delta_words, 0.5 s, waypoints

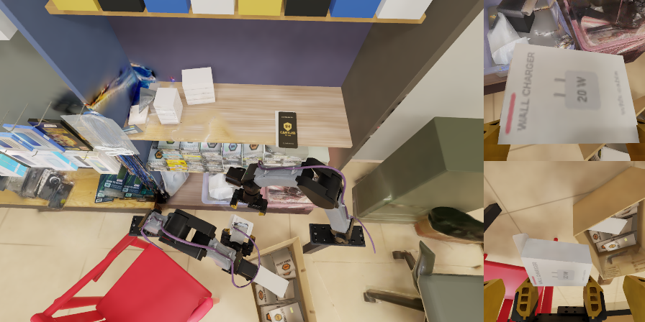R 25 972 276, -8 95 -29, 96 0 -26, 92. L -9 1036 185, 21 69 70, 96 -2 -27, 84. Camera 1464, 0 89 46, 100 0 0

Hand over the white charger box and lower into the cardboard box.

R left 5 down 9 near 15 tipnear 4 cw 3 open 1 L left 1 tipaway 0 close 8
